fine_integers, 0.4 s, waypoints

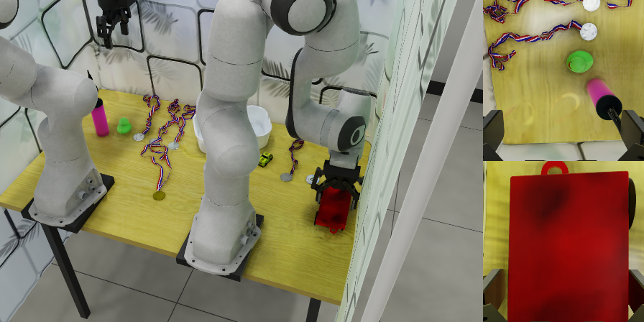R 163 -490 30, -27 -3 -96, -4 100 -2, 85. L 329 231 315, -2 2 -100, -100 1 2, 85. Camera -766 -518 1025, 69 23 -68, 32 -95 1
16266,-49049,3026,464,-28661,418,8493,32905,23115,31520,22115,-22297,-493,8495

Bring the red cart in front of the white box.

16109,-48919,2927,648,-28576,-9,8493,32902,23115,31518,22115,-22297,-493,8494
